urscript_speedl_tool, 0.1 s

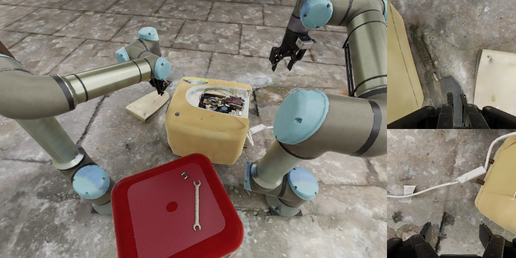R 387 489 717, 0 100 -1, -99 0 -16, 70. L -180 662 764, 1 100 2, -89 1 45, 12. Camera 888, -1 79 61, 100 1 0

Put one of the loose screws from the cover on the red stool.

speedl(in_tool([0.000, 0.000, 0.000, 0.00, 0.00, 0.00]), a=5) # right
rq_move(51) # right
speedl(in_tool([-0.132, 0.254, 0.334, 0.01, -0.06, -0.09]), a=5) # left
rq_move(219) # left
